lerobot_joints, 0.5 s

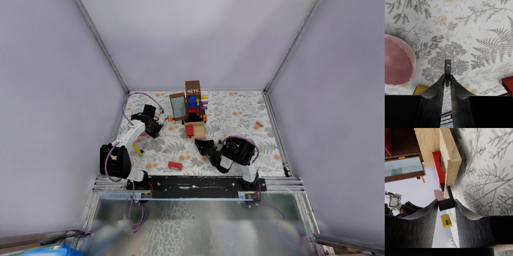R joints 58 114 19 76 33 101, 260 -13 39, 88 39 -27, -25 -10 -96, 33. L joints -10 84 61 -49 7 23, 281 254 97, 29 -16 -94, -55 -83 -3, 9. Camera -173 -1 957, 51 2 -86, 1 -100 -2
{"right_j1.pos": 57.6, "right_j2.pos": 114.1, "right_j3.pos": 18.5, "right_j4.pos": 76.5, "right_j5.pos": 32.5, "right_j6.pos": 101.5, "right_grip.pos": 37, "left_j1.pos": -9.7, "left_j2.pos": 84.3, "left_j3.pos": 61.3, "left_j4.pos": -49.4, "left_j5.pos": 7.0, "left_j6.pos": 23.0, "left_grip.pos": 11}

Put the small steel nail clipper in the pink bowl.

{"right_j1.pos": 57.8, "right_j2.pos": 113.9, "right_j3.pos": 18.7, "right_j4.pos": 75.5, "right_j5.pos": 32.5, "right_j6.pos": 101.5, "right_grip.pos": 0, "left_j1.pos": 4.5, "left_j2.pos": 95.3, "left_j3.pos": 72.8, "left_j4.pos": -52.9, "left_j5.pos": 13.4, "left_j6.pos": 39.4, "left_grip.pos": 0}
